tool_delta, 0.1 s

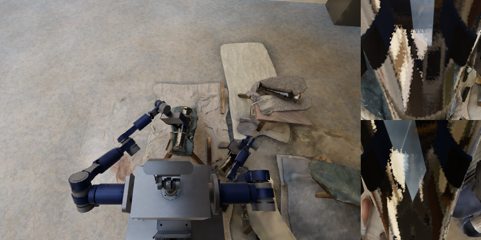R 405 1444 485, -6 100 -7, 72 0 -69, 86. L -2 1185 623, 46 89 -5, 85 -46 -24, 86. Camera 1502, -1 87 50, 100 1 0

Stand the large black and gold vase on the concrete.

R500500504500500500500 L501500504499500500500
